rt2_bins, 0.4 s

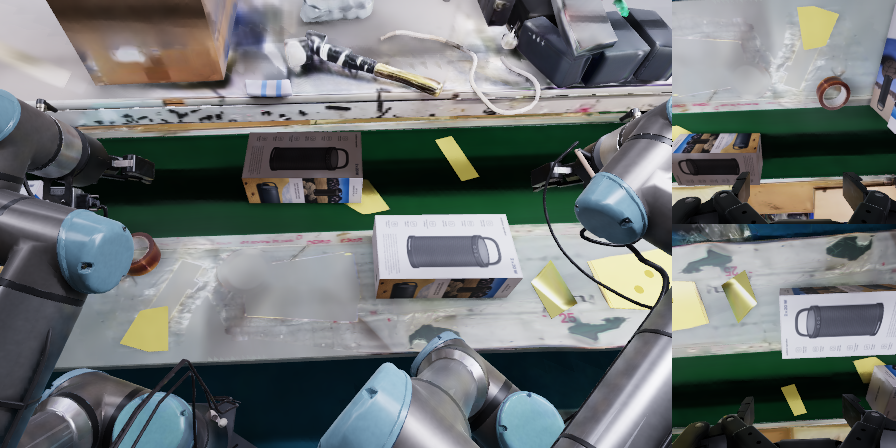R 383 -397 384, 42 0 -91, -1 100 0, 88. L 366 378 426, 48 1 -88, 0 100 1, 88. Camera -96 10 972, 56 0 -83, 0 -100 0

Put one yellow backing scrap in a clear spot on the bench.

0 131 88 44 123 153 140 0 128 128 128 128 128 128 0
